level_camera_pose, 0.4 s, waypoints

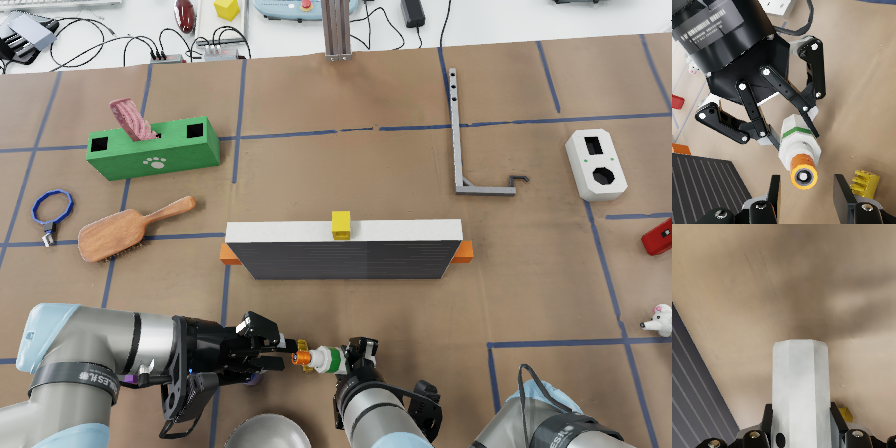R -29 735 81, -24 86 46, -30 38 -87, 39. L -119 670 85, 76 65 0, -56 66 -51, 40. Camera 813, -5 91 41, 100 6 0
R493684270476586546470538413039 L470667271576565500444566449040

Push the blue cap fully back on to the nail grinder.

R493684270476586546470538413000 L455673269538592495410536475055
